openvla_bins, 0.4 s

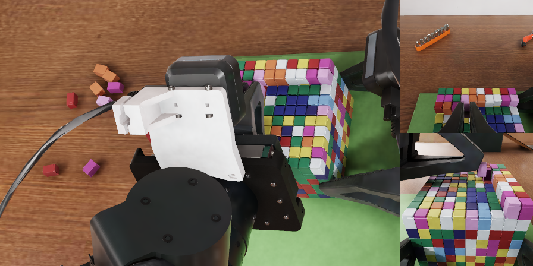R 105 1 757, -86 7 51, 16 -91 38, 81. L 35 -23 732, 28 -74 62, 91 0 -41, 6. Camera 698, -37 -41 -83

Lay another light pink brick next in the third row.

128 128 128 128 128 128 211 128 125 131 128 128 128 9
